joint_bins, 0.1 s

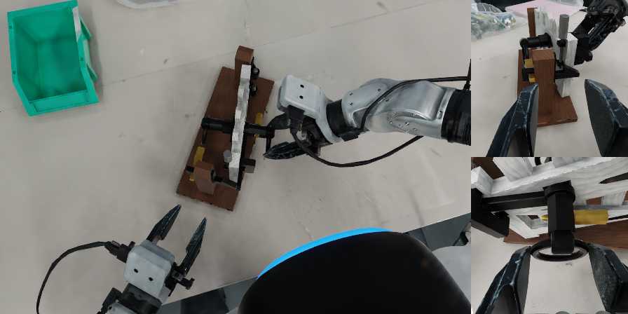R joints -73 -74 89 -12 83 14 26, 266 -65 81, 17 76 -63, 86 -43 -29, 46. L joints -47 94 -117 -38 -26 -48 35, 179 86 129, 70 -70 -17, -71 -71 1, 33. Camera 91 48 675, 27 -8 -96, -30 -95 0

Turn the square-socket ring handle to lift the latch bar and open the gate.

129 129 127 120 136 129 111 0 128 128 128 128 128 128 128 107
